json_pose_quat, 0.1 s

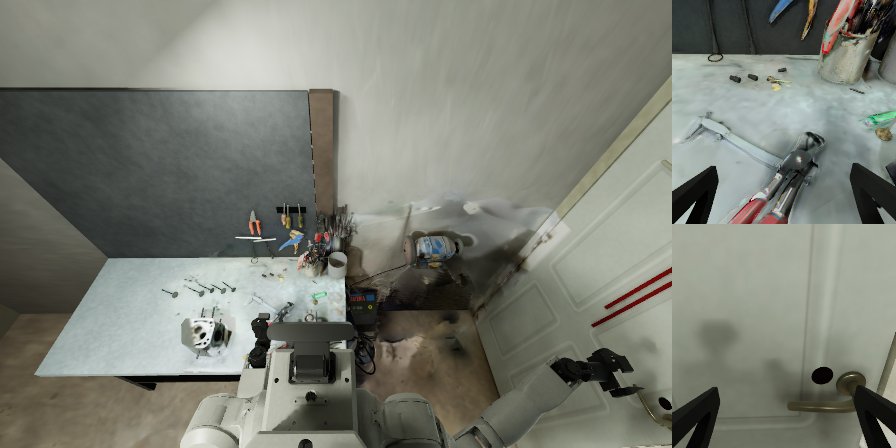R 156 -1023 339, -4 -100 -1, -100 4 0, 89. L 445 230 139, 93 -4 -37, -3 -100 2, 89. Camera -65 -46 1344, 66 -1 -75, -1 -100 1
{"right": {"position": [0.156, -1.023, 0.339], "rotation": [0.508, 0.490, -0.513, 0.489], "gripper": 0.089}, "left": {"position": [0.445, 0.230, 0.139], "rotation": [0.017, 0.827, -0.009, 0.562], "gripper": 0.089}}

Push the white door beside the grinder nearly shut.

{"done": true}
